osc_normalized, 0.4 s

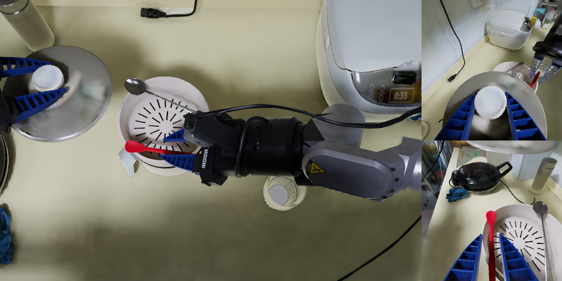R 364 59 225, 15 85 -50, 99 -17 0, 27. L 436 234 344, 44 -76 -47, -87 -50 -1, 44. Camera 167 3 874, 31 -2 -95, -1 -100 2

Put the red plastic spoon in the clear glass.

[0.004, 0.000, -0.018, 0.000, 0.000, 0.000, 0.46, 0.000, 0.000, 0.000, 0.000, 0.000, 0.000, 1.00]
